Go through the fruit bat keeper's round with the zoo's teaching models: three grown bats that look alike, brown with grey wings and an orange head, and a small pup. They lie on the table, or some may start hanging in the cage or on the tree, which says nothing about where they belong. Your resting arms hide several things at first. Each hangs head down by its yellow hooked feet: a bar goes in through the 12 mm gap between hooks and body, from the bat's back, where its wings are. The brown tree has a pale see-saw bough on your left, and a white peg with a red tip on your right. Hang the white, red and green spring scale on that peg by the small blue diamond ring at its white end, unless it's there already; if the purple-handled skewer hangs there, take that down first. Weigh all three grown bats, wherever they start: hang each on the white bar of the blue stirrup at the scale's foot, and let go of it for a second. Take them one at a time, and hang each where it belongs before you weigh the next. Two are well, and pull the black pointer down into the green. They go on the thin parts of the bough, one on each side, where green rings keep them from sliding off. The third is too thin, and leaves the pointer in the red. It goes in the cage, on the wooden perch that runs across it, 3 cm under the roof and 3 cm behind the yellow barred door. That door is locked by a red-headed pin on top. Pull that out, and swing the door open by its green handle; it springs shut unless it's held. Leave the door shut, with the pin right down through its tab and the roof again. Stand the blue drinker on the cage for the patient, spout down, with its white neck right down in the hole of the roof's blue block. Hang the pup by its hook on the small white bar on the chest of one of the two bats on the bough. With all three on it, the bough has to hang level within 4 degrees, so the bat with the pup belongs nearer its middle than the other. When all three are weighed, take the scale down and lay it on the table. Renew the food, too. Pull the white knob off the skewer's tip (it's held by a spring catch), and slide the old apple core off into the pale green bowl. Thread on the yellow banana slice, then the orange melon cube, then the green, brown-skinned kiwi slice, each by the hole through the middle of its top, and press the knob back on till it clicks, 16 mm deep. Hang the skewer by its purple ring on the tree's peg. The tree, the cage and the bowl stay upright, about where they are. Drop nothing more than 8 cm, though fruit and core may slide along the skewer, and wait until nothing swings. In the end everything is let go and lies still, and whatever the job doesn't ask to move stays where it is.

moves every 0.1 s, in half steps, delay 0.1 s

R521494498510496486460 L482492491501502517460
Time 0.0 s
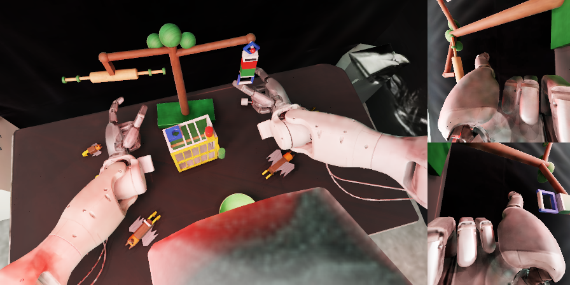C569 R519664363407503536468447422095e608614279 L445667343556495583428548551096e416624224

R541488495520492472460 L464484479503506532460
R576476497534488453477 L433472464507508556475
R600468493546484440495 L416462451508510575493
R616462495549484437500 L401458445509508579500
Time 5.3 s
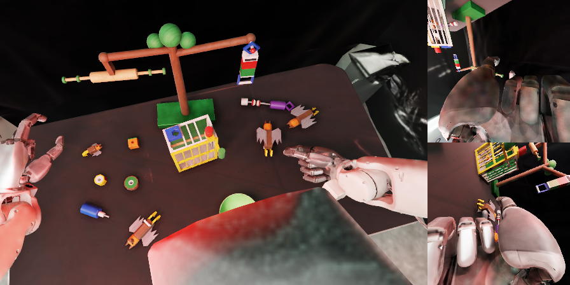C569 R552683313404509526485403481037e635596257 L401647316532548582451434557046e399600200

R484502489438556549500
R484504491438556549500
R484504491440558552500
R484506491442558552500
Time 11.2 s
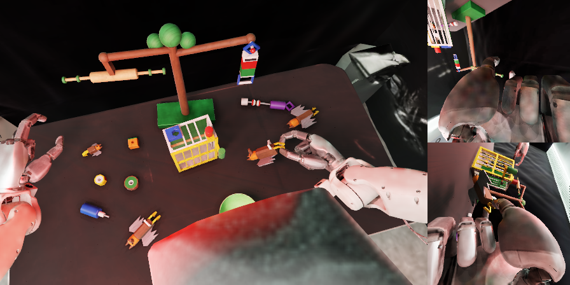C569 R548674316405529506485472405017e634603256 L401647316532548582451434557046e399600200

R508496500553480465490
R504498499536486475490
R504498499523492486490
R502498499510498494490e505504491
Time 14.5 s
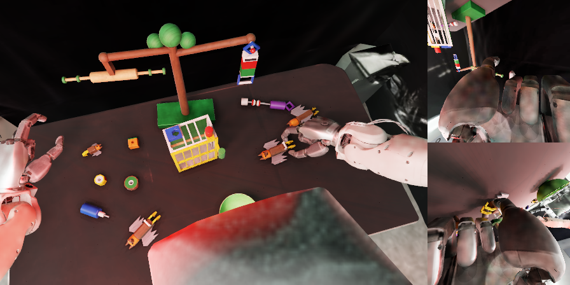C569 R559697324449585483529498404040e628604265 L401647316532548582451434557046e399600200

hold
hold
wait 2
R500480500
R500460500
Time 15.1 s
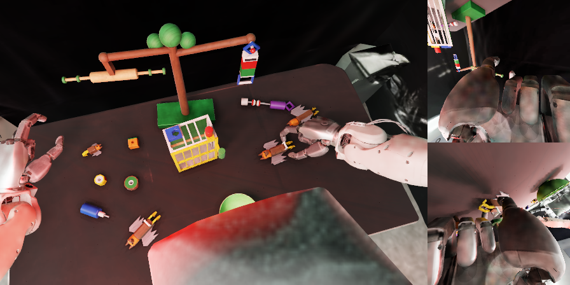C569 R559694324449584483529498404042e629603263 L401647316532548582451434557046e399600200

R501454502501500498500
R500458500
R488472499507498481500
R478486496512496466500
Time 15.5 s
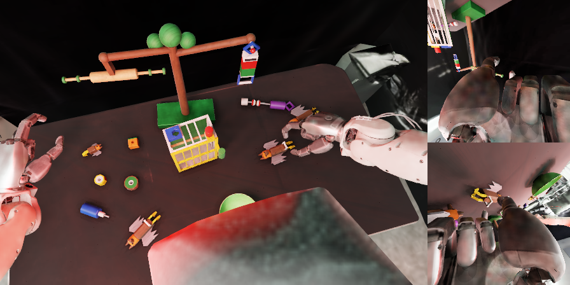C569 R558688324455588484529498404042e631600262 L401647316532548582451434557046e399600200

R469492493519494449500
R469500491525492432500
R474502495523494442500
R482504499519500454500
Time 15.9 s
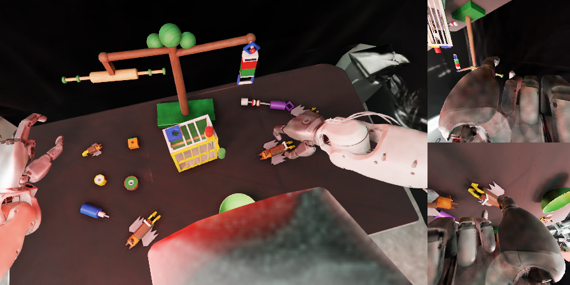C569 R552688322497600498533499406042e629599266 L401647316532548582451434557046e399600200

R488506499513502468500
R492506498507502483500
R498504499502502492500
hold
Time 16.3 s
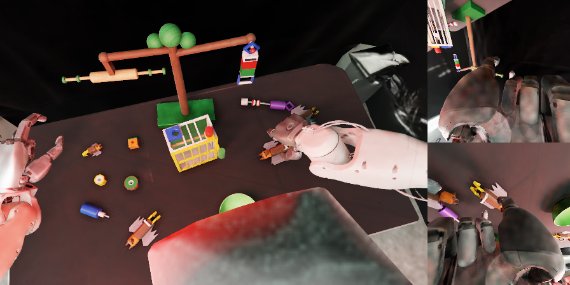C569 R551689322513599504531500405042e624600270 L401647316532548582451434557046e399600200

hold
hold
R499518502502494501500
R499534504502490501500
R498536499500492500500
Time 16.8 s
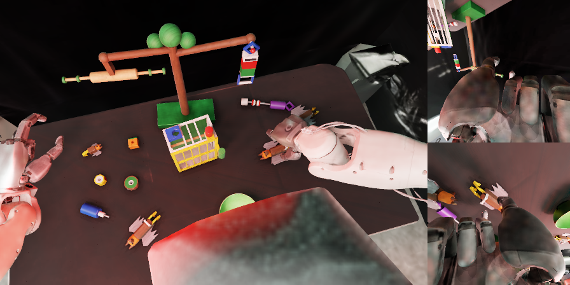C569 R551693322513599505535501406042e623601271 L401647316532548582451434557046e399600200

R498532499500494500500
R498526499
R499522498
R501512498500500500460
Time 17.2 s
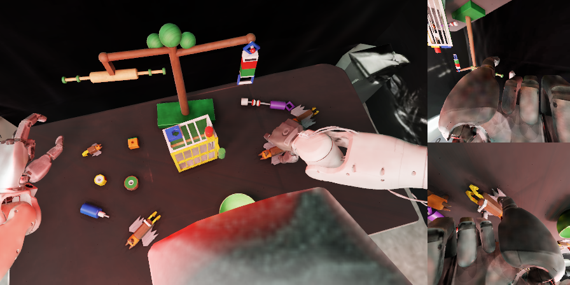C569 R551698322513599505537500407031e622603272 L401647316532548582451434557046e399600200

R500504500500500500460
R499500502500500500482
R500500500500500500482
R500500500500500500482
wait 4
R500478500
R500456500
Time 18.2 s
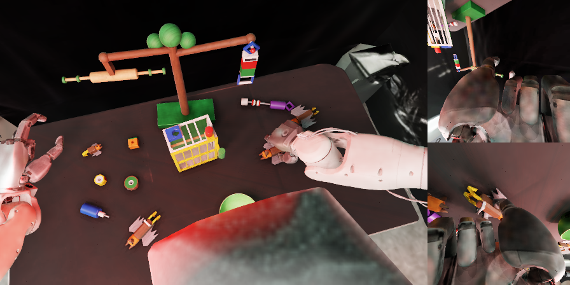C569 R550697322513599505537500407021e622603272 L401647316532548582451434557046e399600200

R497450503498506508490
R491456502494514515490
R479462502485534539490
R468466503477552560490
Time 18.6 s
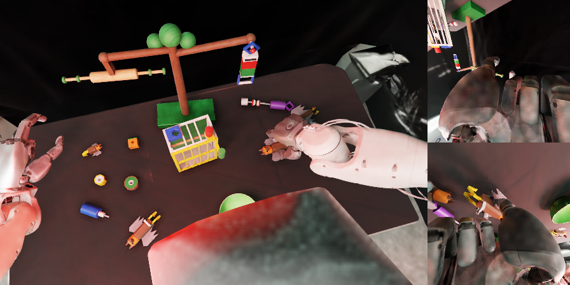C569 R547687322496600498524499403021e626600269 L401647316532548582451434557046e399600200

R470470504467560564490
R467470505463562566490
R467470505458564567490
R469470506454564566490
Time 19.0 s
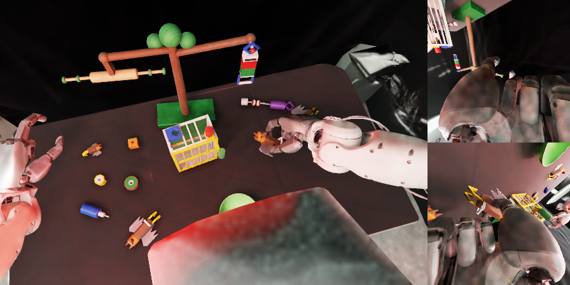C569 R539680323438577486480466408021e629602265 L401647316532548582451434557046e399600200

R469470508452562565490
R471470506450558565490
R473470507448556564490
R475472507447554564490
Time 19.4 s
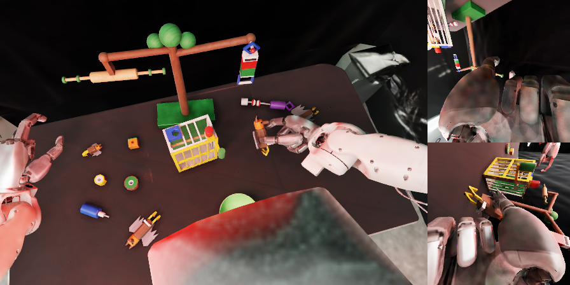C569 R532673325405533500473423443021e630605262 L401647316532548582451434557046e399600200

R477472508445552563490
R479472509445548563490
R478472510444548565490
R479472509442546567490
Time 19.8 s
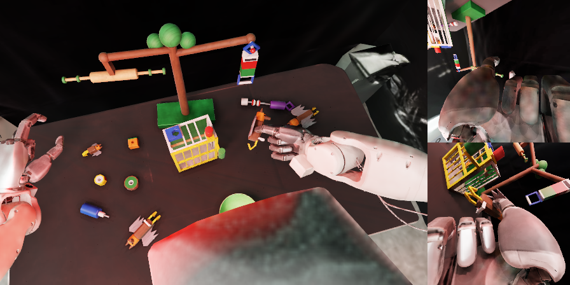C569 R528667327404495528500402482021e629609260 L401647316532548582451434557046e399600200

R481472509441544570490
R483474510441542570490
R485476510442540571490
R487476511442540573490
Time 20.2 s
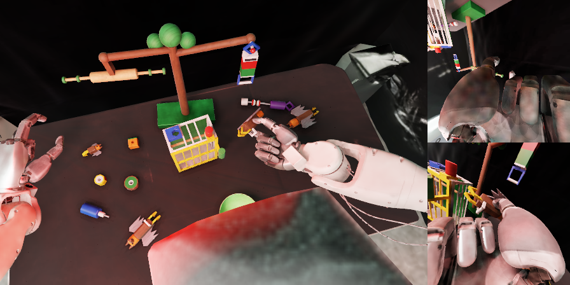C569 R524661329431470565552417517021e627616258 L401647316532548582451434557046e399600200

R488478511443538575490
R488478511445538576490
R490480514450534573490
R491482516455532570490
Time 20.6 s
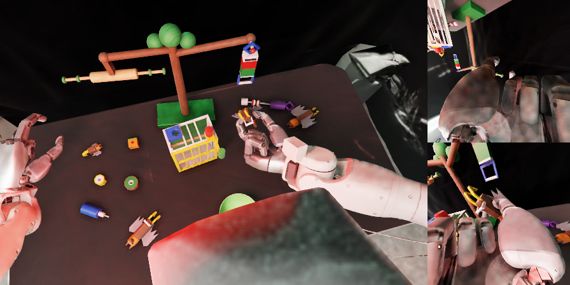C569 R523656333471475592593468521021e624624256 L401647316532548582451434557046e399600200

R493486519468524553490
R495490519479516538490
R497496526491508518490
R495498532
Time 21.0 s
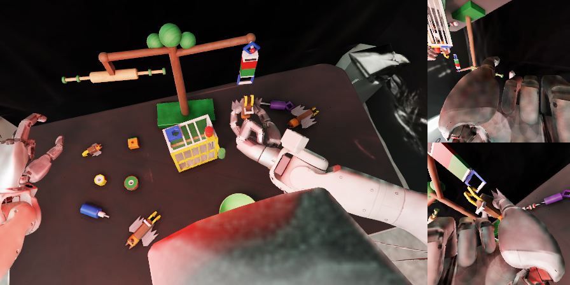C569 R522654337490486598599499510021e619630255 L401647316532548582451434557046e399600200

R496496520
R497496503
hold
hold
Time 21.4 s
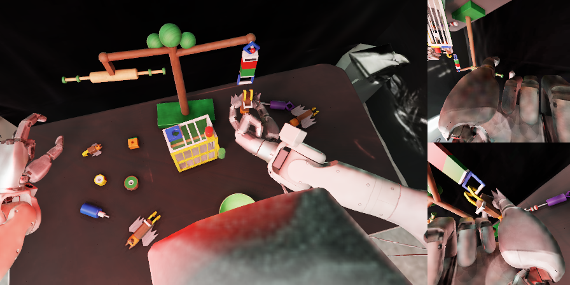C569 R521653340490485598599500510021e618631257 L401647316532548582451434557046e399600200

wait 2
R498498516499496502490
R494498529499492504490
R496496530
R495498524
R496498522
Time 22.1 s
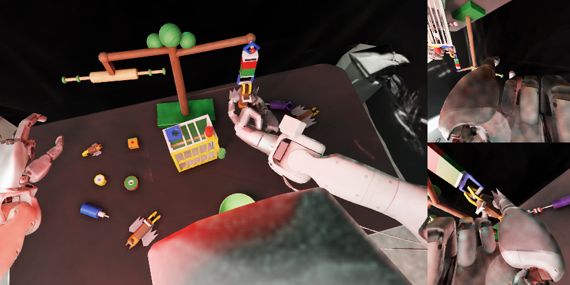C569 R520653345487486598599501514021e616631258 L401647316532548582451434557046e399600200

R496498520
R498502514
R499506510
R499514504
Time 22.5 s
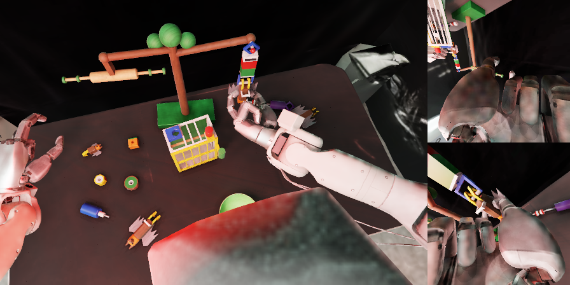C569 R520654349487486598599501514021e614632259 L401647316532548582451434557046e399600200

R500518500
R500524500
R500528500
R498528499
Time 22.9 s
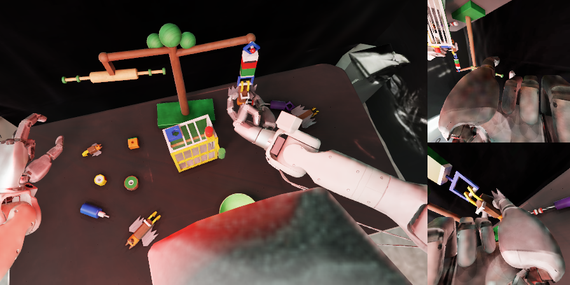C569 R520659349487486598599501514021e613633259 L401647316532548582451434557046e399600200

R498526499
R500514500
hold
hold
